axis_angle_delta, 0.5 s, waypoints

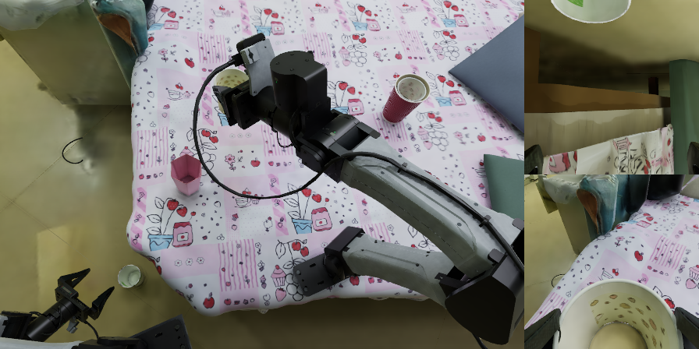R 360 -116 727, 89 27 -36, 28 -96 -3, 70. L 226 355 212, 48 -71 -52, 82 57 -2, 91. Camera 5 19 1161, 35 -23 -91, -39 -92 8

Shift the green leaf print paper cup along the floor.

right position: -1.7 -8.1 -0.7; rotation: -0.05 -0.03 -1.00 17.1; gripper: 6.9
left position: -3.0 -0.2 -8.1; rotation: 0.32 0.17 0.93 5.6; gripper: 9.2
